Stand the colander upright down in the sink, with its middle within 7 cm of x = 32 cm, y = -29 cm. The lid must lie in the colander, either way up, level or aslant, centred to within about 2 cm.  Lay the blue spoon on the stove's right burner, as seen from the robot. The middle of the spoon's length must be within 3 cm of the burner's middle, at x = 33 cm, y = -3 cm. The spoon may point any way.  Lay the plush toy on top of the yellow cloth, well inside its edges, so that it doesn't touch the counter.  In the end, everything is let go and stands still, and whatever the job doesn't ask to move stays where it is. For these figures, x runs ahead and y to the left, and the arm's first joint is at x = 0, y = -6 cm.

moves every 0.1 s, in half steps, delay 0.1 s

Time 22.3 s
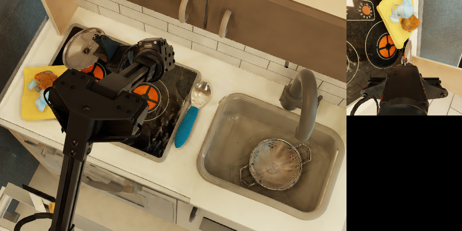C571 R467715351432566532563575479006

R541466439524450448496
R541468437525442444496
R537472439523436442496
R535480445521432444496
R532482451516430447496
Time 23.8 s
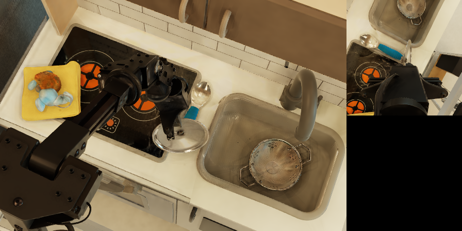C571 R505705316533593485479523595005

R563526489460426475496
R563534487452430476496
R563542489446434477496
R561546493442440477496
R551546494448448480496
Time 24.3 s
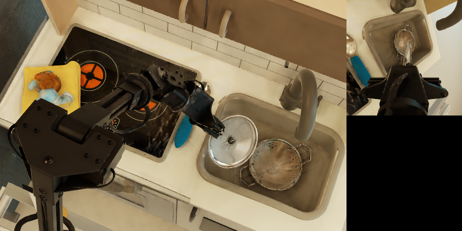C571 R522712315567572480442567547005

R541542491453454484496
R529530492467470489496
R519522494478482494496
R508512497490490499496
R502506498
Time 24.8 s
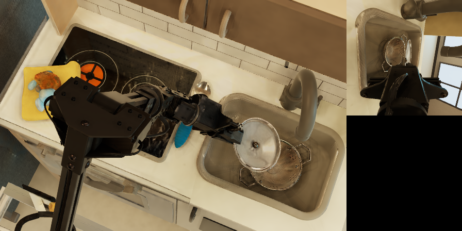C571 R529718314579559483443581514005

hold
R500504500
R498504500
R500504500
hold
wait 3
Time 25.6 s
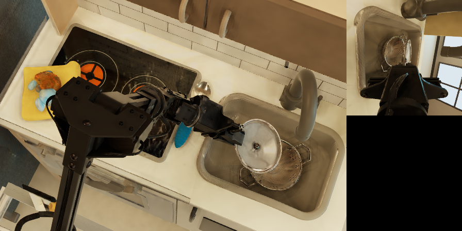C571 R529718314579559482442581513005

R518502498500498498496
R539500495
R551508486502502496496
R559516485
R541536487502502498496
R523550492
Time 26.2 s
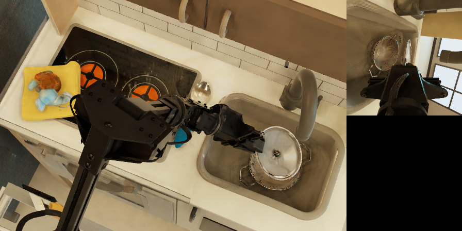C571 R540722310581556482445583510005

R508548497
R504536502500502498496
R504524500
R502518502
R502508502502502498527
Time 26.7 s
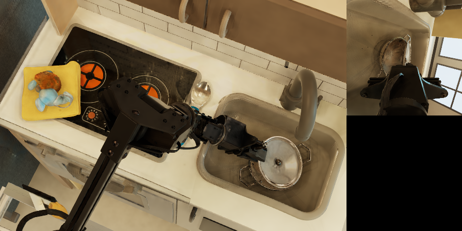C571 R541731309580557482443582509005

R502500502502502498527
R502498502502500498519
hold
hold
hold
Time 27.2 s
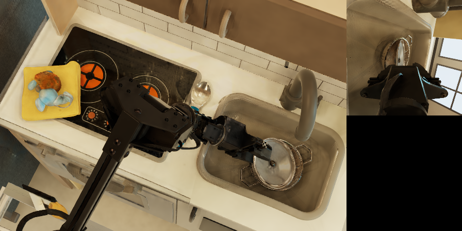C571 R541732310580557482443582510031

hold
hold
hold
hold
hold
R502498502505500516500
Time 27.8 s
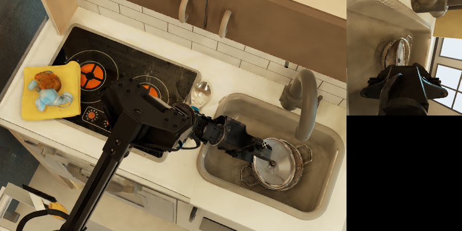C571 R541732310580557482444582510031

R501498506511500533500
R502502504516500551500
R504502504519500562500
R508502503520502554500
R510500503518504544500
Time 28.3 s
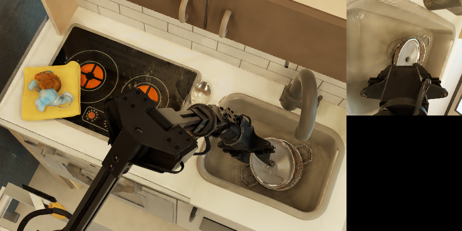C571 R540735309546588487414548516031

R508490501513502533500
R508478501510502523500
R494454505505502514500
R479436510501500506500
R456444524505500508511
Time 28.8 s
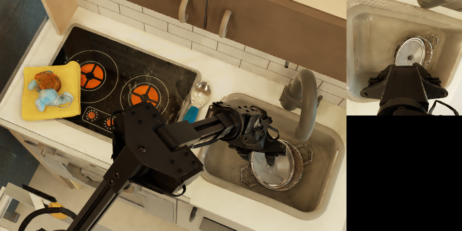C571 R540727310527596493407528522031

R435460537507502513511
R400482548506506523506
R377492556510512529500
R383498552508512527500
R398500544506508523500
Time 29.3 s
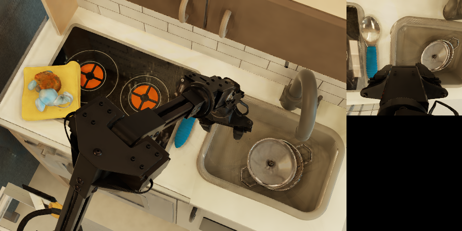C571 R517722322508600498405508532042

R427508530505504514500
R452512520503502508500
R475508510
R488504503
R494504501
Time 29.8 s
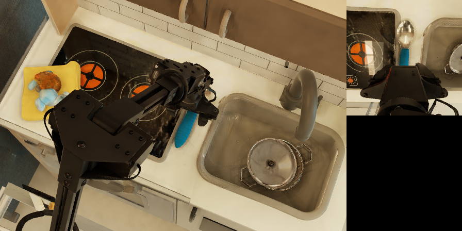C571 R507722326501600500406501534042

R494504501
R494502501
R494502501
R496502500
hold
hold
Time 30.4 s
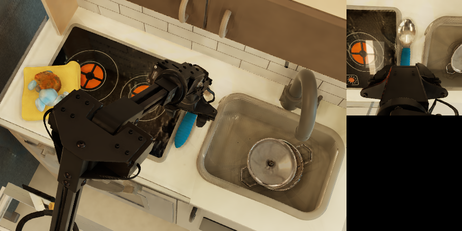C571 R507723325500600500406500534042

hold
hold
R502514498
R504530496
R506536495
R504536494
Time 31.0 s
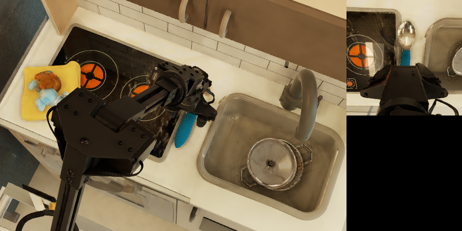C571 R507726326501600501406500535042

R504528494
R504522496
R504512498500500502460
R504504498500500502460
R506502497500500500474
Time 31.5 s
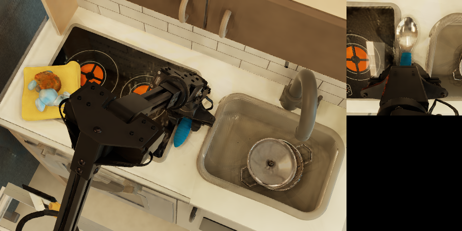C571 R507731325500600501407499536022

R504502496498498500479
R504502498498498500479
R504502498500498500479
R501482494
R500458496
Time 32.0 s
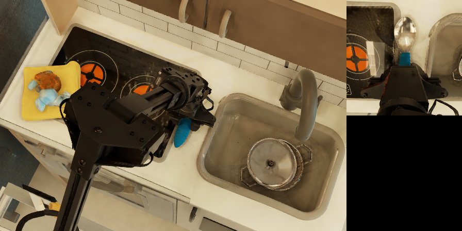C571 R507731325500600501406499535022

R504452500
R504456502
R502474502
R500488500
R500492500
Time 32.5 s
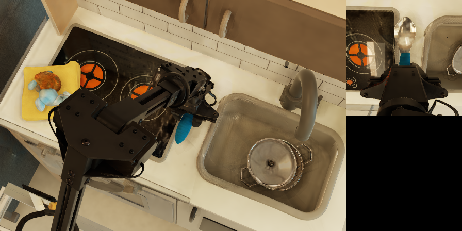C571 R507724325500600501406499535022

R500492502
R500494500
R500492500
R500494500
hold
hold
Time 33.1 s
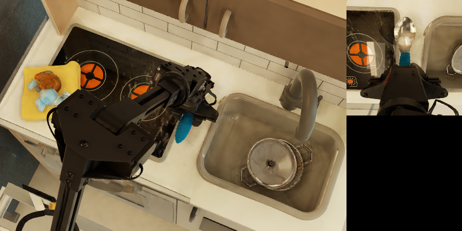C571 R507723325500600501406499535022

hold
R477500512
R452500526500498498490
R423500536
R404500540
R417504533
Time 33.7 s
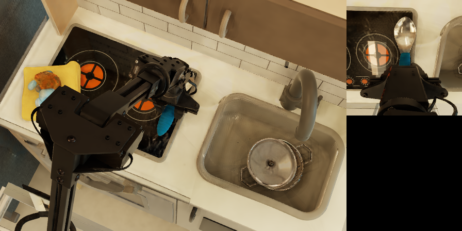C571 R494723330499600500407499536022

R434508527
R461524515500498500490
R479538506
R490538501
R496534502
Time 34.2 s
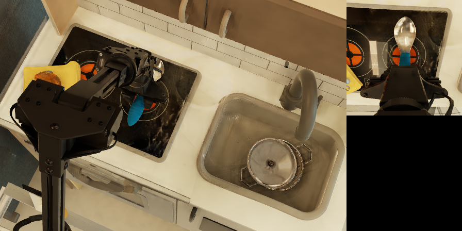C571 R485727334500600500406500534022

R498520504500502500516
R496508504500502500516
R498504504502500498512
R498504502
R498504504
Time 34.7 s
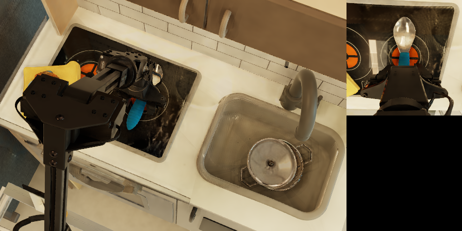C571 R485729334500600499406500534036

R498504504
R498502504
hold
hold
hold
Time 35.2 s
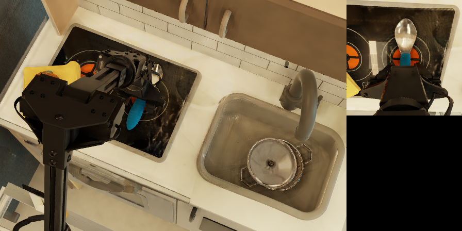C571 R485729334500600501406500534036

hold
R500474500
R500448502
R500428502
R500416504
R500434504500500500516
R500454502500500500516
R500474500500500500508
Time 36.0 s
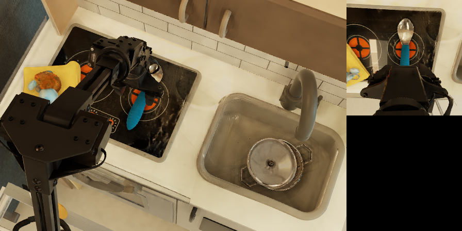C571 R484715333500600499406500534051

R500486500
R500494498
R500494498
R500494498
R500494498
R500496500
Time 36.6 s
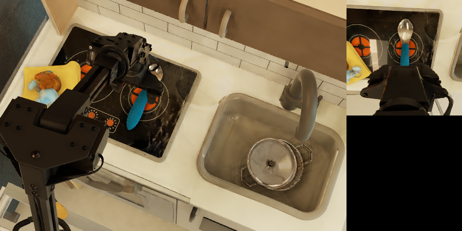C571 R484714333500600499406500534051

hold
hold
hold
hold
hold
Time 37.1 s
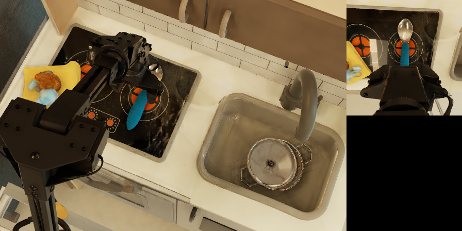C571 R484714333500600499406500534051

hold
hold
hold
hold
hold
